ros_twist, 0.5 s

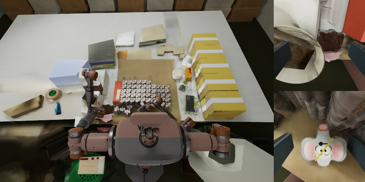R 372 23 61, 33 26 -91, 53 -85 -5, 73. L 451 412 209, -1 -2 -100, 2 -100 2, 78. Camera -151 39 1281, 50 2 -86, 0 -100 -2

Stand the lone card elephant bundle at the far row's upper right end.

right_twist: {linear: {x: 0.006, y: -0.004, z: 0.001}, angular: {x: -0.01, y: 0.01, z: 0.01}}
right_gripper: {position: 0.059}
left_twist: {linear: {x: 0.000, y: 0.000, z: 0.000}, angular: {x: 0.00, y: 0.00, z: 0.00}}
left_gripper: {position: 0.078}
